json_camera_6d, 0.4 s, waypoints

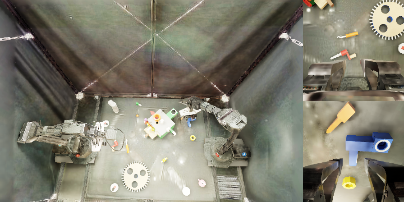R 280 142 1275, 7 68 73, 97 -23 12, 35. L -255 226 975, 28 43 86, -2 89 -45, 24. Camera 1250, 1 -44 -90
{"right": {"position": [0.280, 0.142, 1.275], "rotation": [-0.248, -0.700, 0.670, 0.966, -0.228, 0.118], "gripper": 0.035}, "left": {"position": [-0.255, 0.226, 0.975], "rotation": [0.958, -0.110, -0.263, -0.020, 0.895, -0.446], "gripper": 0.024}}

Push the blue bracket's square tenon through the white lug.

{"right": {"position": [0.279, 0.159, 1.294], "rotation": [-0.260, -0.698, 0.667, 0.963, -0.240, 0.124], "gripper": 0.034}, "left": {"position": [-0.255, 0.226, 0.975], "rotation": [0.958, -0.111, -0.264, -0.020, 0.895, -0.447], "gripper": 0.024}}
